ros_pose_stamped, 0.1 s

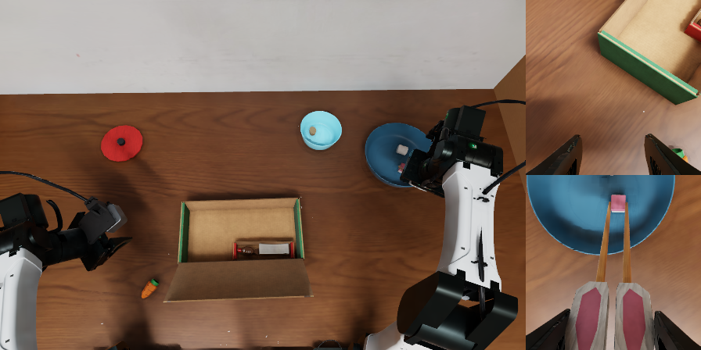R 383 -397 186, 27 -13 -95, -45 -89 -1, 50. L 273 261 161, 38 -52 -77, -80 -59 1, 39. Camera 78 -32 896, 41 -2 -91, -2 -100 1
right_pose: {position: {x: 0.3825, y: -0.3969, z: 0.1859}, orientation: {x: 0.961, y: -0.230, z: 0.150, w: 0.032}}
right_gripper: {position: 0.0498}
left_pose: {position: {x: 0.2731, y: 0.2614, z: 0.1609}, orientation: {x: 0.839, y: -0.422, z: 0.304, w: 0.158}}
left_gripper: {position: 0.0391}

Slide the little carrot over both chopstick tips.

right_pose: {position: {x: 0.3830, y: -0.3974, z: 0.1939}, orientation: {x: 0.961, y: -0.229, z: 0.150, w: 0.032}}
right_gripper: {position: 0.0468}
left_pose: {position: {x: 0.2732, y: 0.2614, z: 0.1610}, orientation: {x: 0.839, y: -0.423, z: 0.305, w: 0.158}}
left_gripper: {position: 0.0396}
